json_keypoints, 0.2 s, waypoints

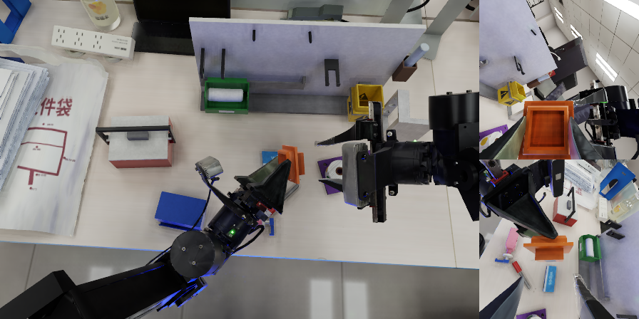R 343 -113 222, 14 82 -55, 90 13 42, 53. L 340 -45 202, 79 -58 18, -38 -24 89, 43. Camera 162 13 759, 31 1 -95, 5 -100 1
{"right": {"points": [326.2, -211.7, 288.1, 310.2, -117.9, 206.4, 375.6, -108.3, 237.1]}, "left": {"points": [245.2, 24.7, 180.3, 328.2, -52.9, 230.1, 352.2, -37.9, 174.0]}}

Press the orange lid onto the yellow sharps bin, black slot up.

{"right": {"points": [328.0, -203.9, 283.8, 311.8, -110.2, 202.3, 375.9, -99.9, 233.1]}, "left": {"points": [245.3, 24.7, 180.2, 330.3, -51.6, 225.0, 350.0, -39.2, 179.1]}}
